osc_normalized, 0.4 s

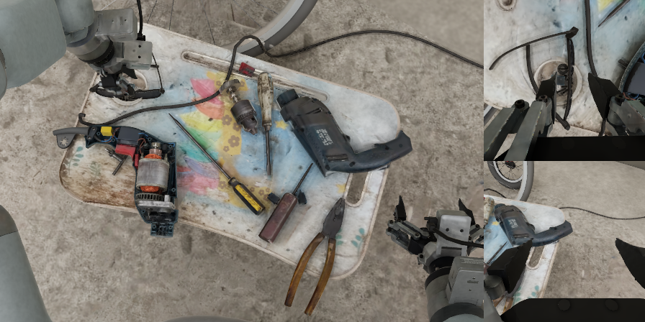R 421 -205 178, 81 14 -57, 17 -99 0, 92. L 541 349 54, 5 -20 -98, -97 -25 0, 35. Camera 115 31 1223, 27 7 -96, 24 -97 0

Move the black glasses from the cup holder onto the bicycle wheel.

[0.000, 0.000, 0.000, 0.000, 0.000, 0.000, -1.00, -0.012, 0.006, -0.173, 0.000, 0.004, 0.024, 0.22]
